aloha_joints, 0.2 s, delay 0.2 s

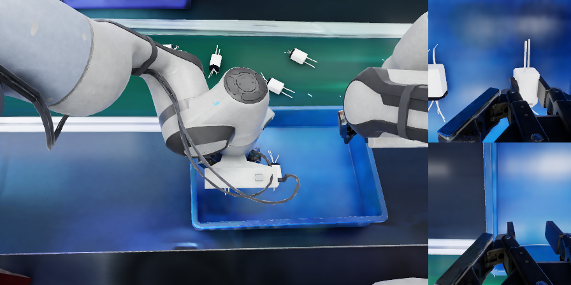R joints -6 -18 4 -160 2 142 -4, 370 -352 140, 0 0 -100, -2 100 0, 43. L joints -7 28 -42 -128 34 145 -76, 339 -76 38, 0 0 -100, -2 100 0, 27. Camera 0 7 857, 45 -6 -89, -3 -100 5
[-0.124, 0.486, -0.735, -2.236, 0.597, 2.532, -1.327, 0.30, -0.099, -0.319, 0.074, -2.789, 0.027, 2.483, -0.071, 0.48]

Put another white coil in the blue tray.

[-0.148, 0.516, -0.719, -2.218, 0.612, 2.537, -1.337, 0.00, -0.099, -0.319, 0.074, -2.789, 0.027, 2.483, -0.071, 0.48]
